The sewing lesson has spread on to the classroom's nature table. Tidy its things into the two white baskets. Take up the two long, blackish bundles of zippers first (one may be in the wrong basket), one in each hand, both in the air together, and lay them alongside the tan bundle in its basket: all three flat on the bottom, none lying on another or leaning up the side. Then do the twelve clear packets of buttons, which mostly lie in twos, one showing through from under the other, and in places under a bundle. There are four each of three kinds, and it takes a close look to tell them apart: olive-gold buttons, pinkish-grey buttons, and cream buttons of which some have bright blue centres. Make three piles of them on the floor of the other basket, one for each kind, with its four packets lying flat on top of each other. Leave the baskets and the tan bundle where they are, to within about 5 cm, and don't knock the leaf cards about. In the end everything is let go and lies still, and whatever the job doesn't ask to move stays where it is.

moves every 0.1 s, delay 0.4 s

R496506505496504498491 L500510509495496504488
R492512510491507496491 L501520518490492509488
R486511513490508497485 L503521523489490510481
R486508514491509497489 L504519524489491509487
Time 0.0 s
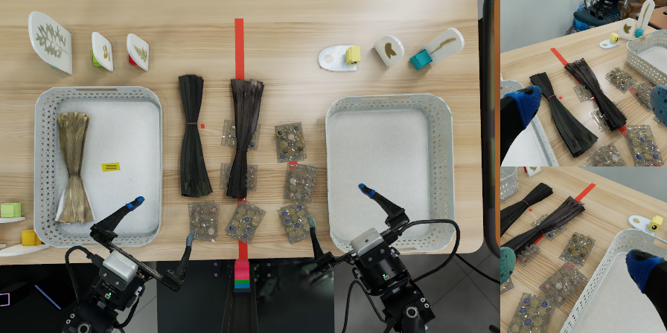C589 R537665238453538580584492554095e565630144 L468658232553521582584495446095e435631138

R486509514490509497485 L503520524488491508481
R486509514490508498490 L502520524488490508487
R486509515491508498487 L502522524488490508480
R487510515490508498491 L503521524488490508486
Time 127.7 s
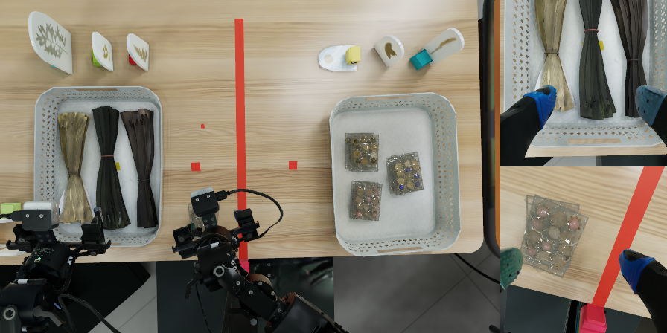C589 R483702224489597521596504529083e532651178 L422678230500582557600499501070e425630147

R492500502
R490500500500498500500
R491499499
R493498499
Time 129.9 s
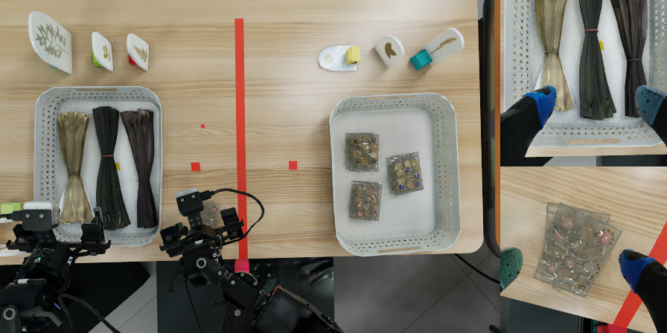C589 R476709223488597521595505531083e527650181 L422678230500582557600499501070e425630147

R504502501500500499460
R511484501501500499490
R517465502503499499490
R526452507507497500490
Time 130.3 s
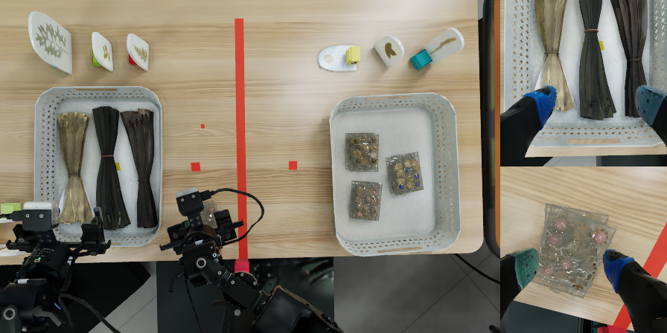C589 R476709223488597521595505531055e528650182 L422678230500582557600499501070e425630147

R532451506509495500490e528502488
R523469507507497500490e515501488
R507489500
R503500499
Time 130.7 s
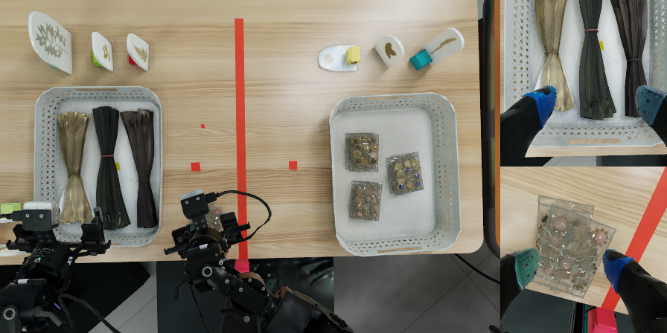C589 R480701223490597521595503532055e532651181 L422678230500582557600499501070e425630147

R503501500
R502500500
R502500501
hold
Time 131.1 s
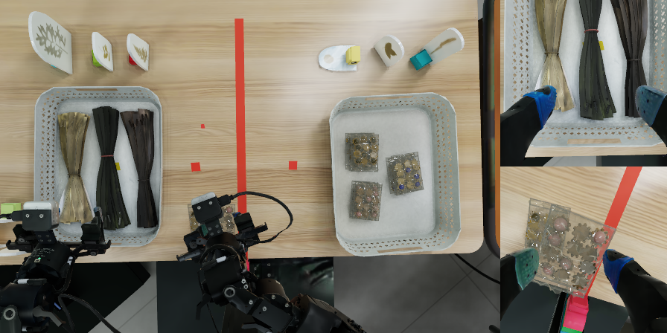C589 R487691225488595528593501536054e538651179 L422678230500582557600499501070e425630147

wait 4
R514493501501498500490
R527487502502497501490
R533484505502497501490
R533489504e520497487
R535495505500501500490e518496485
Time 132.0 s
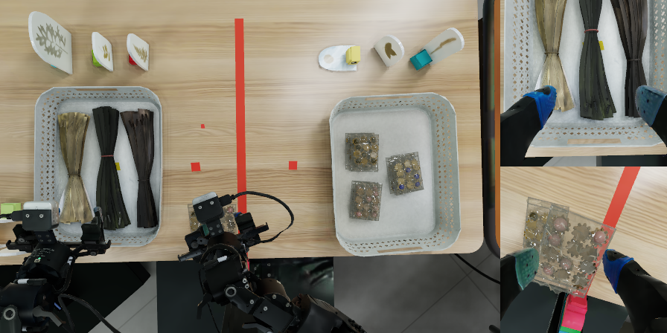C589 R487691225489595528593501536054e538651179 L422678230500582557600499501070e425630147

R537499502498504501490
R538499505499504500490
R538499505499504500490
R537500505499503500490
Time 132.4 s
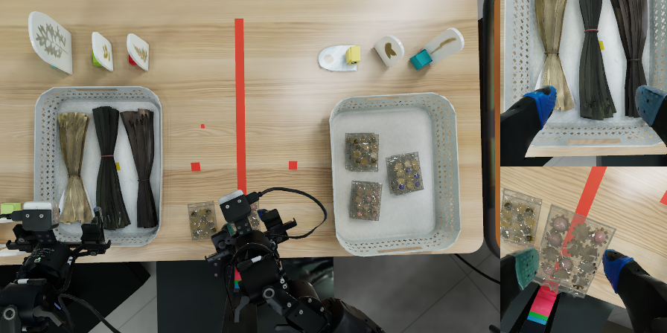C589 R500686227487595528592501540054e549650177 L422678230500582557600499501070e425630147

R538500505499503500490
R538499505499504499490
R539499504499504499490e528483498
R538500504499503500490e529480499
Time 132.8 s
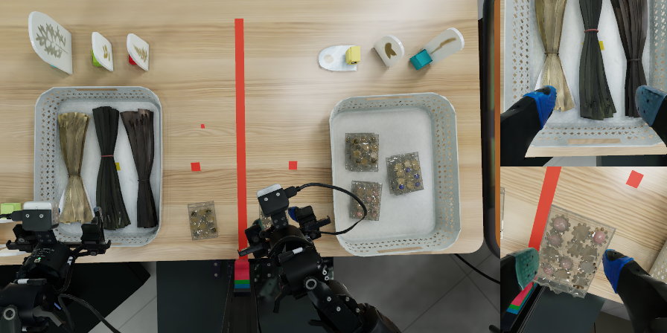C589 R513686228487596526593503536054e556647174 L422678230500582557600499501070e425630147

R540500505499503499490
R539501505498504499490
R539504504498504499490
R540506504498504499490
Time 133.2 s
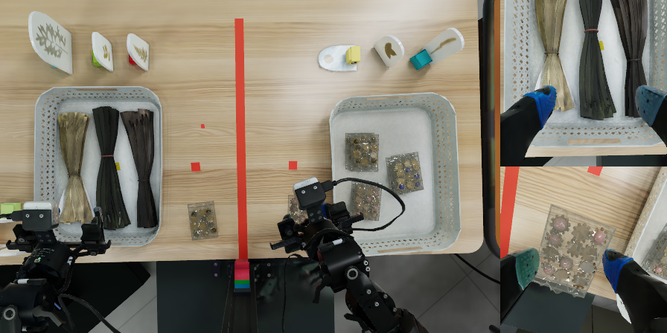C589 R529686230487596524595504532054e567641172 L422678230500582557600499501070e425630147

R540507503498504499490e517482498
R537514503499503500490e513486499
R534520502
R527521499
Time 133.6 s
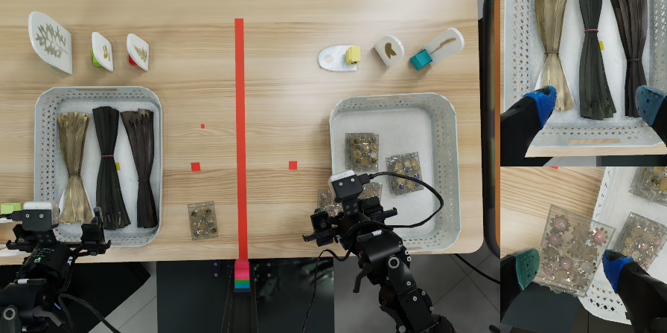C589 R544686233488597523596505529054e574635171 L422678230500582557600499501070e425630147

R520515500
R514514500
R510515501
R508514501
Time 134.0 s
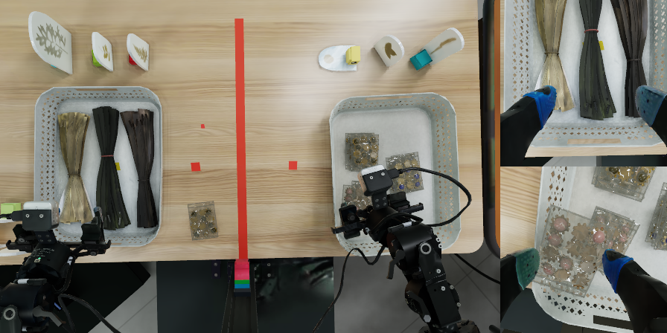C589 R557691235489597523596505527054e578631170 L422678230500582557600499501070e425630147

R505512501
R503509501
R503509501
R503508501
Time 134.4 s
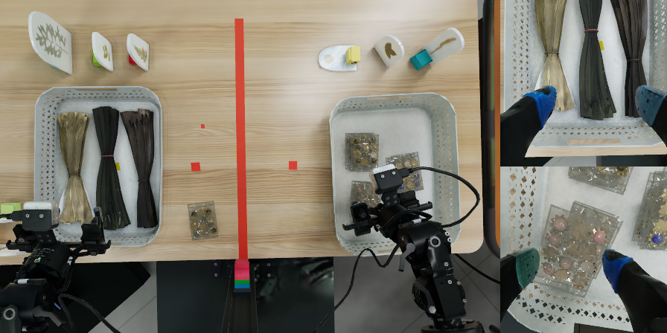C589 R563696235490597522597504526053e578631170 L422678230500582557600499501070e425630147

R502507501
R500507501
R499506502
R499504501500501500517
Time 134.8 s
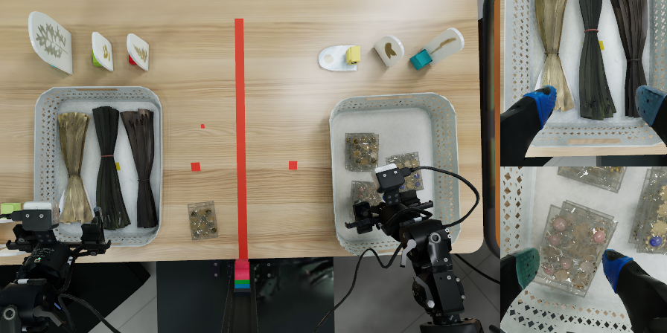C589 R565700235490597522597504526053e578632171 L422678230500582557600499501070e425630147

R499502501500501500517
R498502501500500500514
R498502501
R499501501
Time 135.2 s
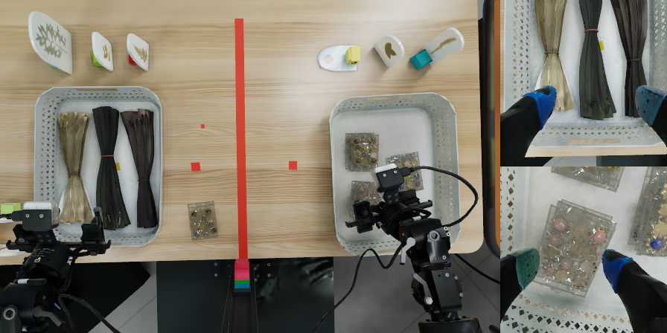C589 R565702235490597522597504525054e577633171 L422678230500582557600499501070e425630147

hold
hold
hold
hold
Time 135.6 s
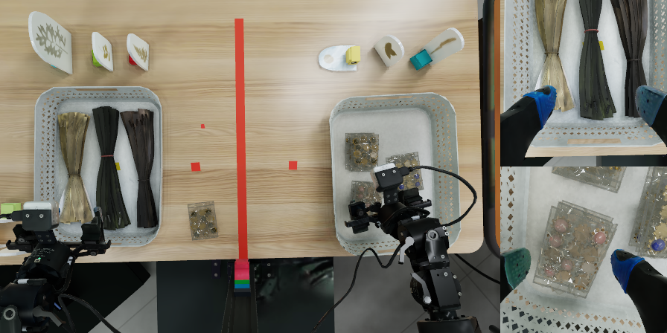C589 R565702235490597522597504526068e577633172 L422678230500582557600499501070e425630147

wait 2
R500484500
R500468500
R486470500
R473482498501497499500
R468492495500496501500
R467496494499496501500
R465498495499497500500
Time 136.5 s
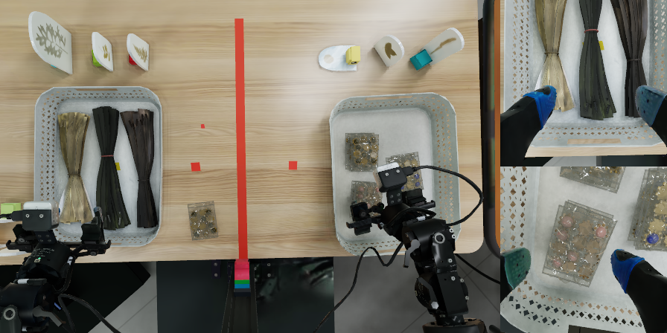C589 R564695236490597522597504524068e578631171 L422678230500582557600499501070e425630147

R459499496500496500500
R472498498501497500500
R472499498501497501505
R469500497500497500505
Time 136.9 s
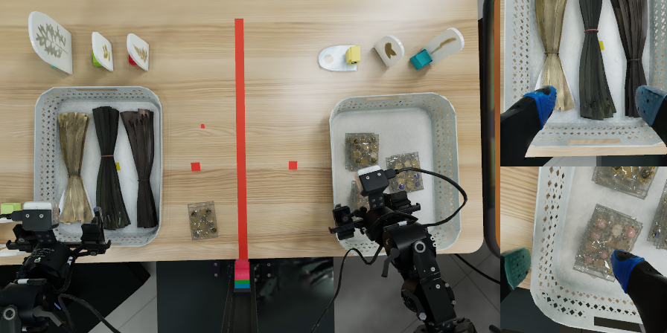C589 R553692234490597521596504527068e577632171 L422678230500582557600499501070e425630147

R459500496500496501500
R472499497500497501500
R473501498
R469504497500498499500
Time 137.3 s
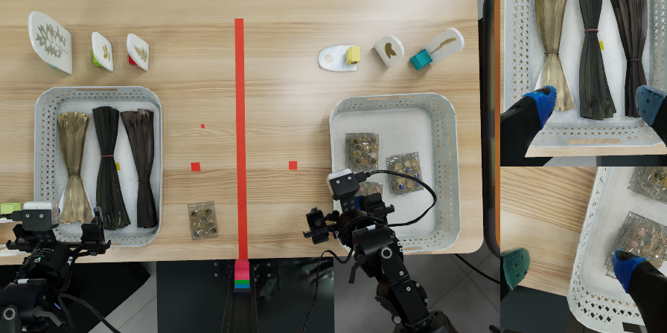C589 R542692232490597522595503531072e573637172 L422678230500582557600499501070e425630147

R459505496500497501500e485511514
R473504496e493505511
R477504497500498499500
R471505498
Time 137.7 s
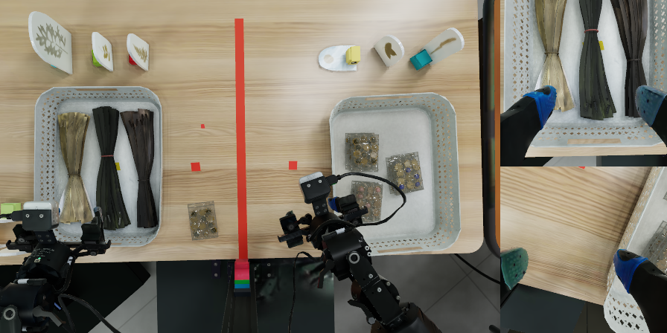C589 R530693231490597522594502534073e568641175 L422678230500582557600499501070e425630147

R461507494499498501500
R475505496
R476505496499498500500
R471506497
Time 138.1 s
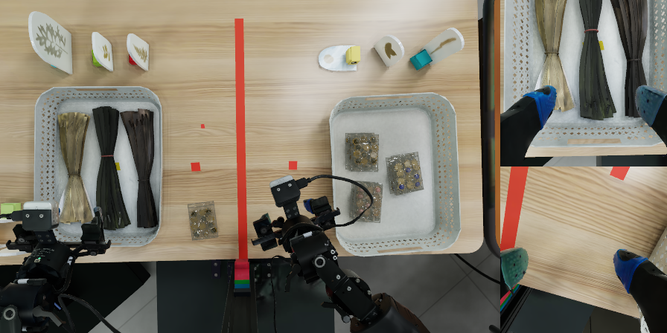C589 R520694230490597522594501535073e563644178 L422678230500582557600499501070e425630147

R462507495499498500500
R476505496
R476505496499498500505e476505498
R471506497500499499505e471505498
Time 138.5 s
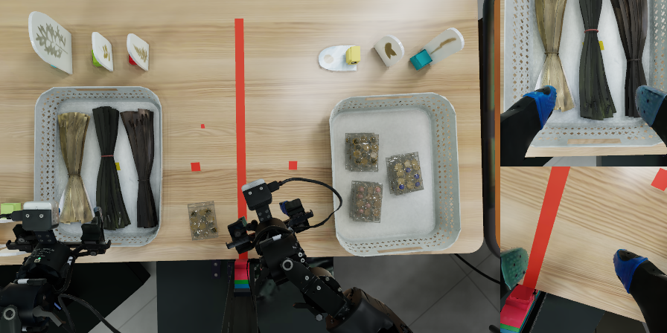C589 R506697228489597522593503538073e554648180 L422678230500582557600499501070e425630147

R463507493498499501500
R476507494
R482505497500499499500
R483504499
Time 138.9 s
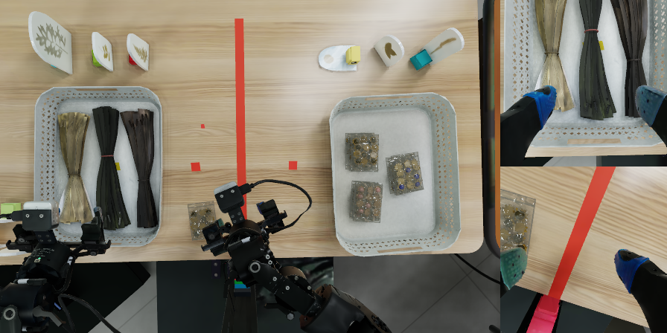C589 R494698227489597522592502540076e545650182 L422678230500582557600499501070e425630147

R482504498
R486503498500499500500
R490503498
R491502499
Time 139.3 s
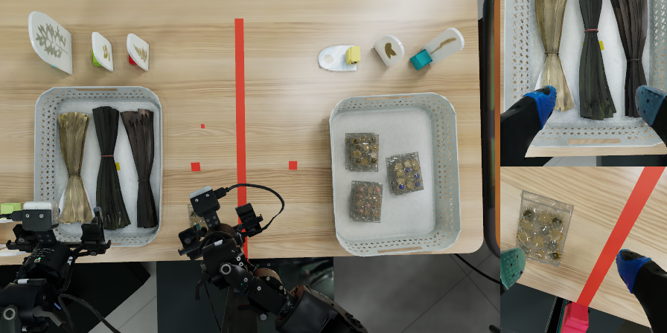C589 R484701224488597520591503541077e536651182 L422678230500582557600499501070e425630147

R493502500
R493501500
R493502499
R493502499500499500500
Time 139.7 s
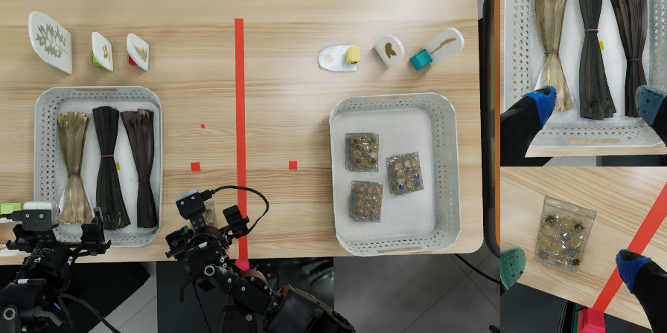C589 R479702223488597520591503542077e532651183 L422678230500582557600499501070e425630147

R496501499
hold
hold
hold
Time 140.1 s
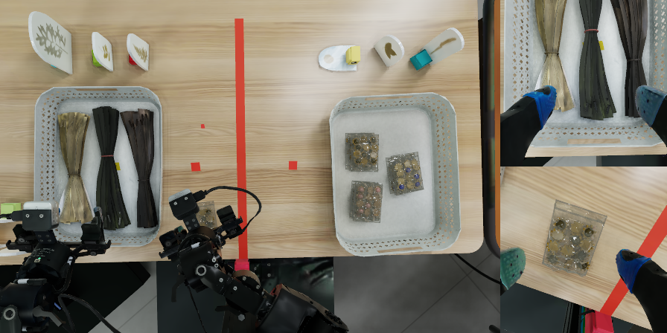C589 R475702223488597520591503542077e529650183 L422678230500582557600499501070e425630147

hold
R500515501499501500500
R501530502499503500500
R503531499499503499500
R505518501
R502508500
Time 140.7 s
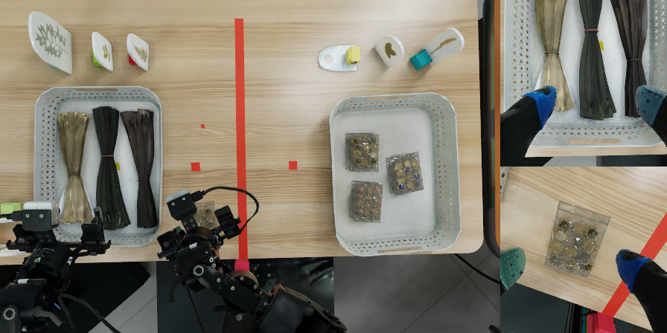C589 R474703223487597521590503542077e528650183 L422678230500582557600499501070e425630147

R501503501500500500460
R501502500500500500460
R501501500500500500460
R501501500500500499460
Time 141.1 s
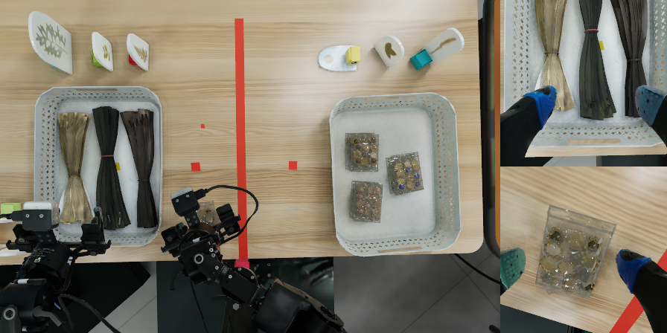C589 R475712223488597521592503540077e527650185 L422678230500582557600499501070e425630147

R501501500500500499460
R502501500500500500460
R506486501
R508470502
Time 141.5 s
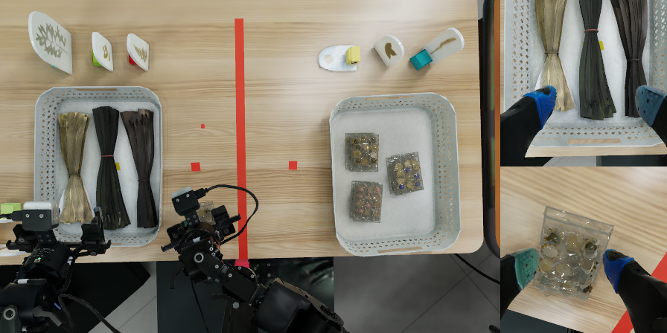C589 R475712224488597521592503540055e527650185 L422678230500582557600499501070e425630147

R516462508502499500490
R521461513503499500490e521501502
R528462514503499500490e521500501
R527462513
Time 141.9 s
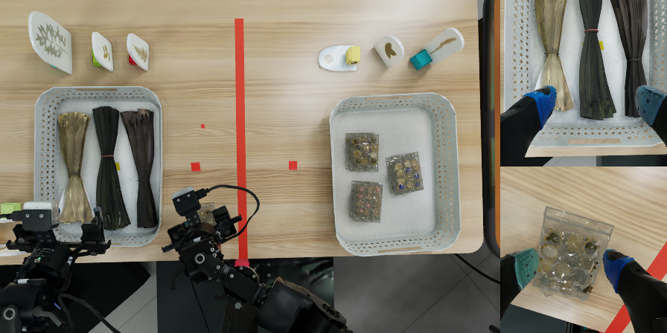C589 R476710223489598519592503540055e529650186 L422678230500582557600499501070e425630147

R517477507
R505490506
R499498501
hold
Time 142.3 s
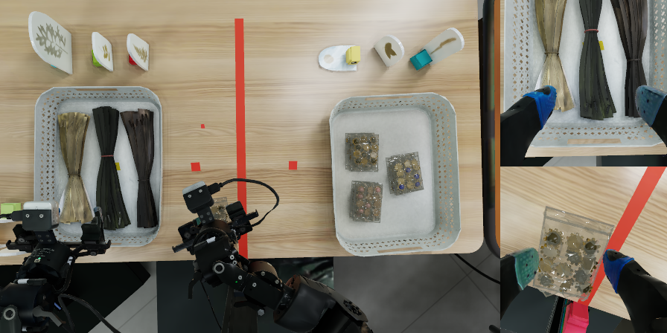C589 R485695227489597521591501542055e537650187 L422678230500582557600499501070e425630147

hold
R514499505
R528499511501501500490
R538499516501503499490
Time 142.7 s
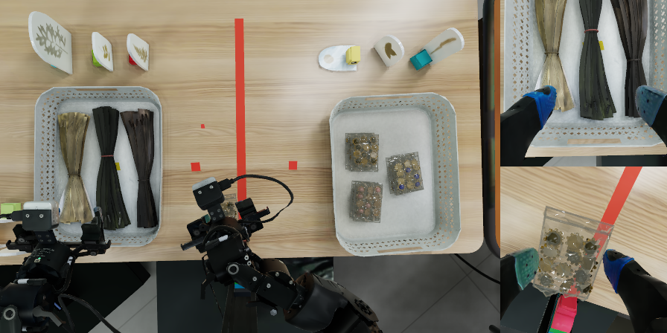C589 R488692229489597522591501541055e541650188 L422678230500582557600499501070e425630147

R523499511
R522499510
R528499512500501501490
R539499516
R524499511
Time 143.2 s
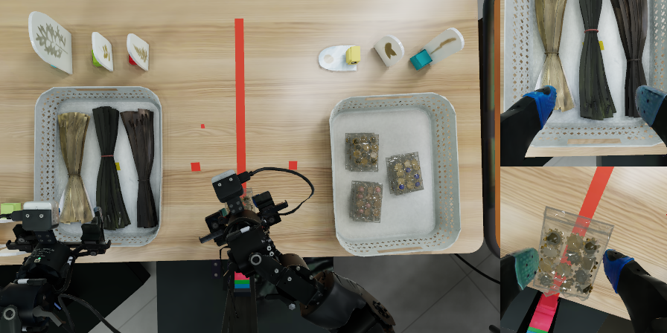C589 R496692232489597522591501541055e546649188 L422678230500582557600499501070e425630147

R523499510501502500490
R528499512
R539499515500503499490
R525500509
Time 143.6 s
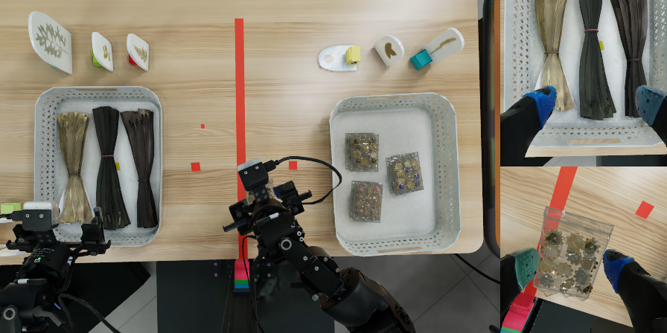C589 R508692238490597522592501539055e553647188 L422678230500582557600499501070e425630147

R524500510
R529500512500502500490e520488505
R539500516500503499490e524485506
R527500512
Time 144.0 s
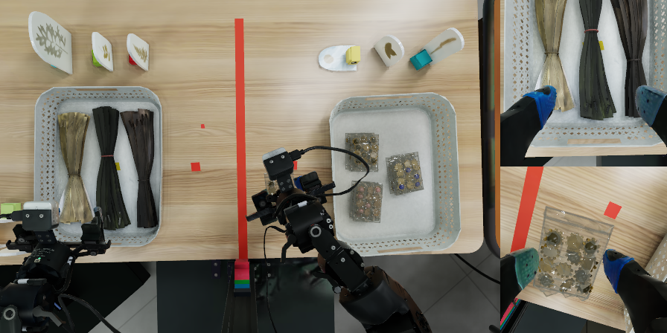C589 R517691242489597522592502538055e558645188 L422678230500582557600499501070e425630147

R524501509500502500490
R530500512
R540500515500503499490
R526499511500503499490
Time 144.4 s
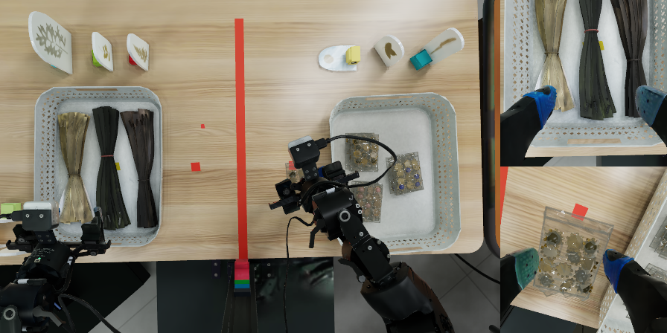C589 R528691247490597522593502536055e565641190 L422678230500582557600499501070e425630147

R525499510
R529500512500502500490e511489506
R540500515500504499490e512487508
R527499511
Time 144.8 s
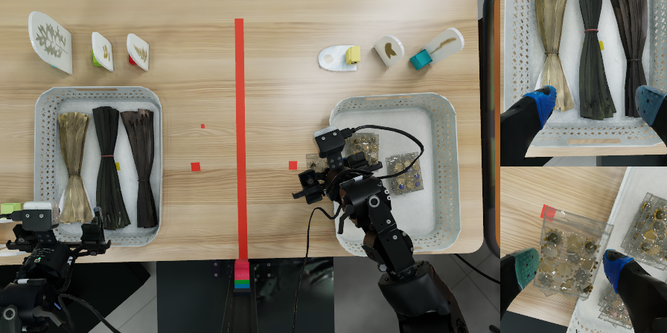C589 R539691252490597522594502534054e569638190 L422678230500582557600499501070e425630147

R524505508
R526508511
R531509510
R522505507499503500490
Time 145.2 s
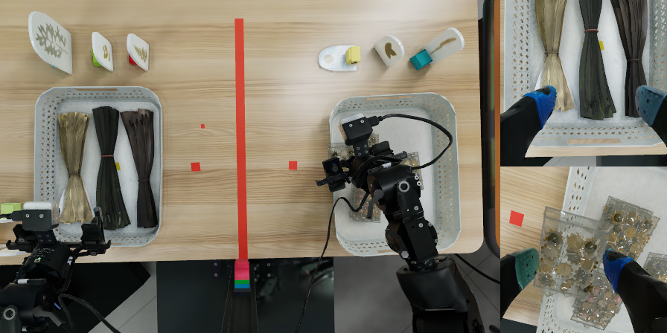C589 R549691256490597523595503532054e572635192 L422678230500582557600499501070e425630147

R514509504
R508513504
R506514502
R504512502
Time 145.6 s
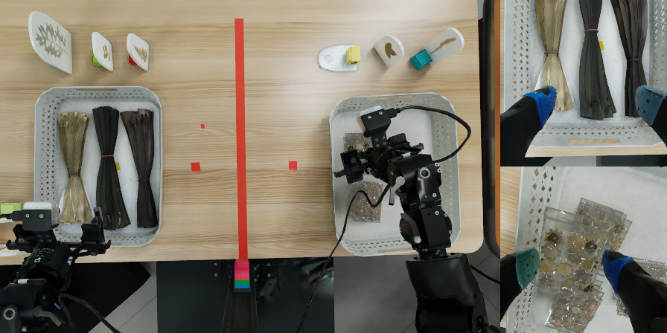C589 R558694260490597521595503532054e572634195 L422678230500582557600499501070e425630147

R504509502
R502508502
R502508501
R502508501
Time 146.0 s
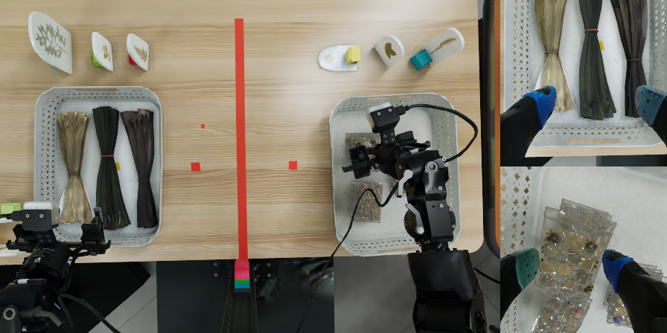C589 R562697262490597522595503530054e571633196 L422678230500582557600499501070e425630147

R501507500
R499505501
R499504500500499500517
R499502501500499500517
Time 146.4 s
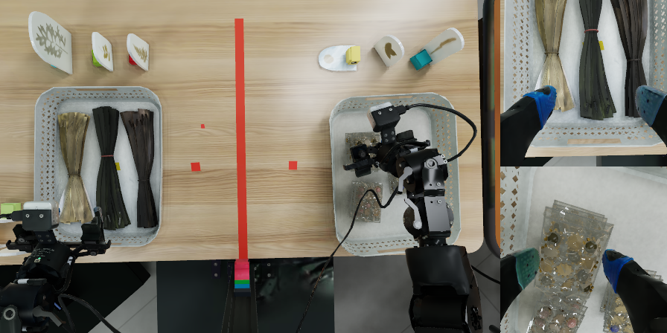C589 R564701263490597522595503530054e570634198 L422678230500582557600499501070e425630147

R499501500500500500514
hold
hold
hold
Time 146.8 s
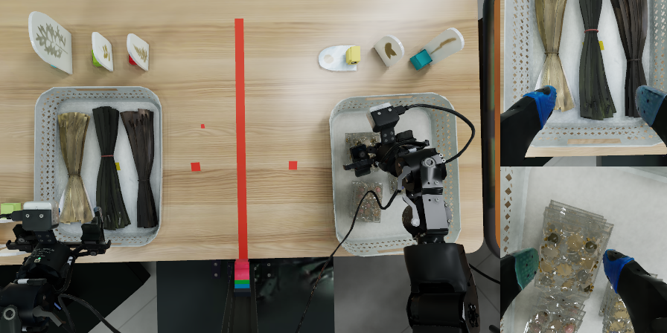C589 R564703263490597522595503530061e569634198 L422678230500582557600499501070e425630147

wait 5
R500483500
R500466500
R507458488505500500500
R513460474508500500500
R515465460507499499507
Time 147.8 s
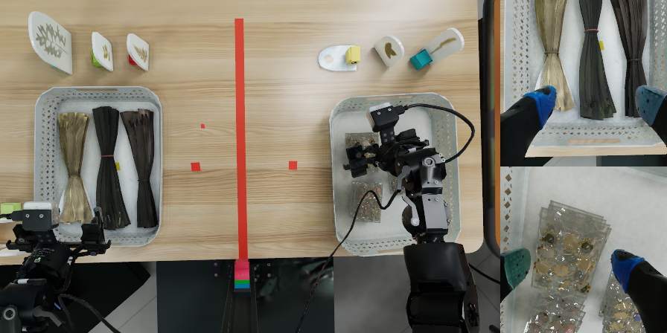C589 R564702263490597521595503530069e570634198 L422678230500582557600499501070e425630147

R511464462508499500507
R511463463508499500508
R512464463507498499500
R507479476503498498500
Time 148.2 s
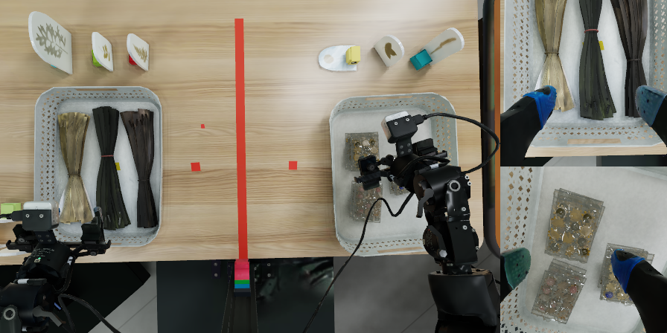C589 R566688256489595528595503530070e579628188 L422678230500582557600499501070e425630147

R501490487e503481489
R499496496
hold
hold
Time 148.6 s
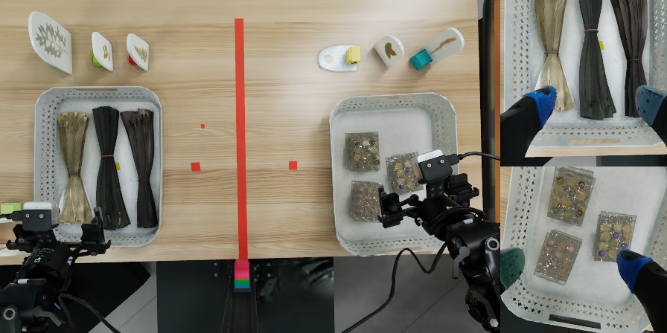C589 R572675244488592538596501529079e589611173 L422678230500582557600499501070e425630147

hold
hold
hold
hold
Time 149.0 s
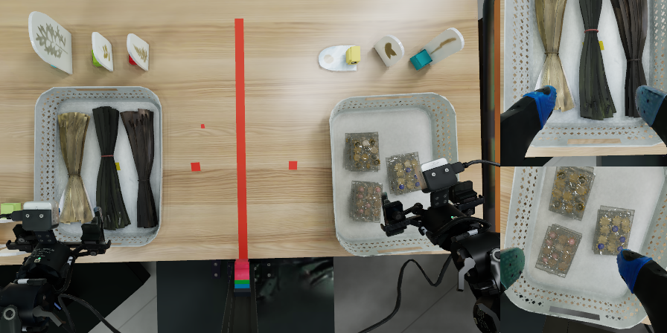C589 R572673242488591539596500529079e590607171 L422678230500582557600499501070e425630147

hold
hold
hold
hold
